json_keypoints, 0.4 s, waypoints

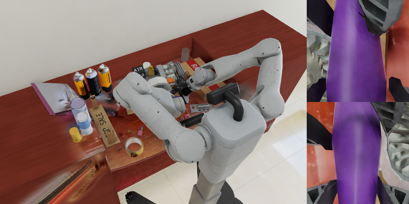R 421 -9 92, 36 51 -78, 93 -20 30, 40. L 435 42 90, 71 -17 -68, -67 13 -73, 67. Camera -363 525 1178, 57 -31 -76, -48 -88 0
{"right": {"points": [378.1, -69.8, 185.7, 393.4, -2.7, 82.9, 448.9, -14.6, 100.7]}, "left": {"points": [349.4, 62.7, 171.7, 406.1, 48.0, 58.1, 464.2, 36.2, 122.4]}}

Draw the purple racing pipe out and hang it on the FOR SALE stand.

{"right": {"points": [378.2, -69.8, 185.7, 411.8, -6.6, 88.9, 430.5, -10.6, 94.8]}, "left": {"points": [354.5, 61.6, 165.3, 410.7, 46.9, 51.6, 469.2, 34.7, 115.8]}}
